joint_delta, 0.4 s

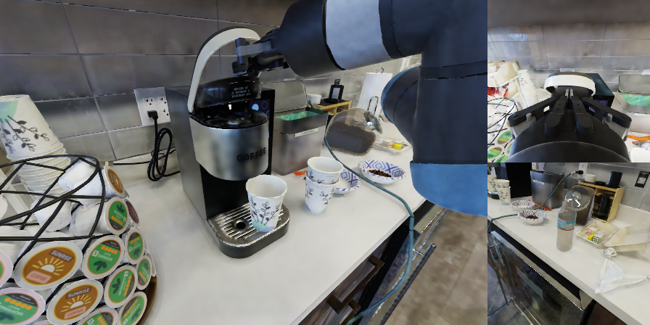R joints -147 -68 92 -188 -118 8, 619 431 386, 97 8 -24, 8 -100 -1, 1. Camera 343 615 397, 73 -49 -47, -56 -83 0

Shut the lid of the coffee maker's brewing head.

R508524531404488479499
